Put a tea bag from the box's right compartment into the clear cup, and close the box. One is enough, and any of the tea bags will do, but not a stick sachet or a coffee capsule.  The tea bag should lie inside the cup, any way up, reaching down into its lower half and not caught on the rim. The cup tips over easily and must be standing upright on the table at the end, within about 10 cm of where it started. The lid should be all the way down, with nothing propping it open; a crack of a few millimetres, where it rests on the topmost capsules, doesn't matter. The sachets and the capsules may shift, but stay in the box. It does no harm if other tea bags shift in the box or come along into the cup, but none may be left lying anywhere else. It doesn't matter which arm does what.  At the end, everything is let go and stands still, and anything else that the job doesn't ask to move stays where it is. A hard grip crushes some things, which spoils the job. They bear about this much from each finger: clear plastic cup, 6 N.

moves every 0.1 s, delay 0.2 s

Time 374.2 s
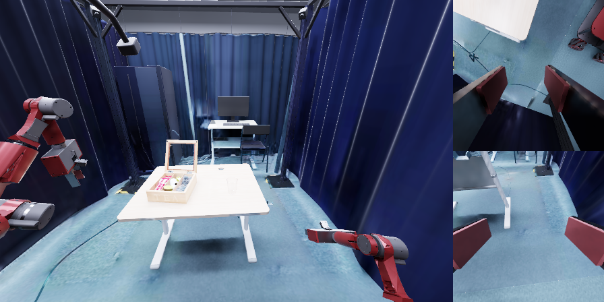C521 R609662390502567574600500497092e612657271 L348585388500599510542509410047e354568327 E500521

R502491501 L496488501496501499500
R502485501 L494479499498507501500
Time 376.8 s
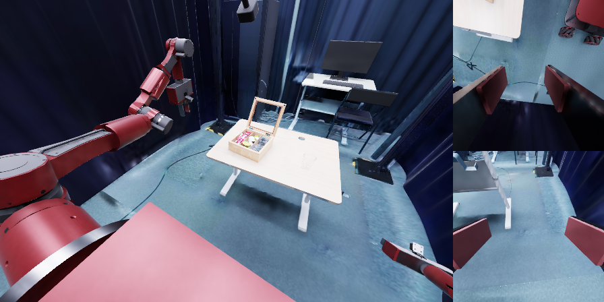C539 R669675310540567563584500446092e607656200 L442592444500600500471500404047e419564386 E531539

B517491479
B517491479
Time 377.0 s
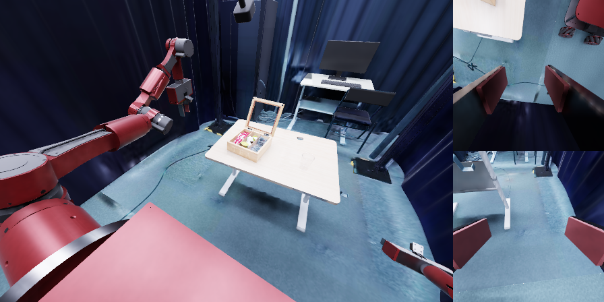C539 R669675310540567563584500447092e607656200 L441592444500600500471500404047e419564385 E531539

B517491479
B517491479
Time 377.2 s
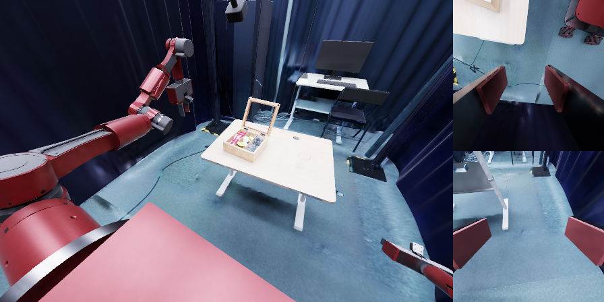C539 R673672313539567563585500447092e611654202 L445589446500600500471500404047e423561387 E531539

B517491479
B517491479
